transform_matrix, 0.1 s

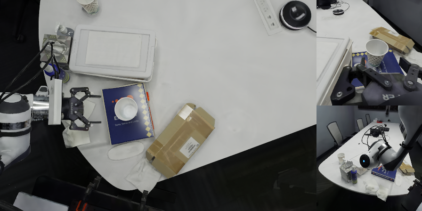R 488 128 194, 25 -82 -51, -95 -30 1, 88. Camera 464 -94 1011, 11 3 -99, 26 -96 0
matrix: 0.157 -0.954 0.255 0.488 -0.482 -0.299 -0.824 0.128 0.862 0.007 -0.506 0.194; gripper: 0.088

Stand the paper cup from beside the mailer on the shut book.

matrix: 0.156 -0.954 0.256 0.491 -0.482 -0.299 -0.823 0.129 0.862 0.005 -0.506 0.194
